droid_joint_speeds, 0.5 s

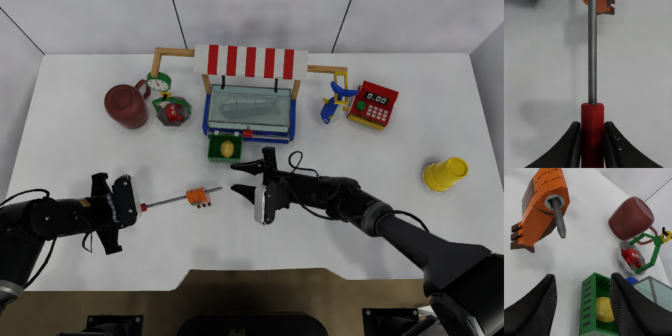R joints 30 104 -51 -66 -41 0, 319 28 111, 30 87 -38, 80 -1 60, 39. L joints -2 71 -48 -19 56 85, 252 237 117, 24 -29 -93, -96 -23 -18, 16. Camera 127 2 757, 31 -1 -95, -2 -100 0

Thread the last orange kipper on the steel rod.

[0.02, -0.39, 0.22, 0.57, 0.55, -0.27, 0.61, -0.08, 0.01, -0.07, 0.04, -0.18, 0.01, 1.00]
